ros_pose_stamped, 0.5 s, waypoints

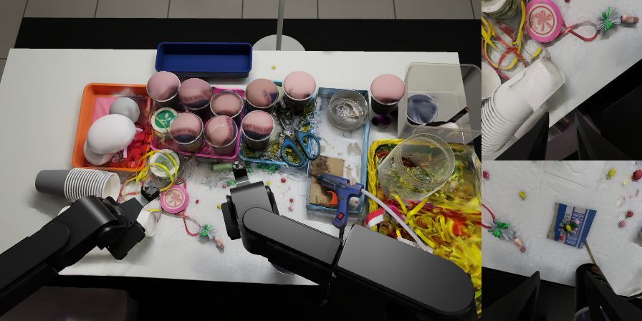R 483 -8 96, -2 0 -100, 27 -96 -1, 49. L 451 230 128, 7 -7 -100, -68 -73 0, 28. Camera 308 -28 932, 35 5 -93, 4 -100 -4
right_pose: {position: {x: 0.4831, y: -0.0081, z: 0.0964}, orientation: {x: -0.990, y: -0.138, z: 0.008, w: 0.002}}
right_gripper: {position: 0.0487}
left_pose: {position: {x: 0.4515, y: 0.2297, z: 0.1279}, orientation: {x: 0.929, y: -0.367, z: 0.046, w: 0.018}}
left_gripper: {position: 0.0277}

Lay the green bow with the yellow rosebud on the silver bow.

right_pose: {position: {x: 0.4854, y: -0.0140, z: 0.1004}, orientation: {x: -0.989, y: -0.145, z: -0.003, w: -0.001}}
right_gripper: {position: 0.0502}
left_pose: {position: {x: 0.4517, y: 0.2299, z: 0.1280}, orientation: {x: 0.928, y: -0.369, z: 0.046, w: 0.018}}
left_gripper: {position: 0.0282}
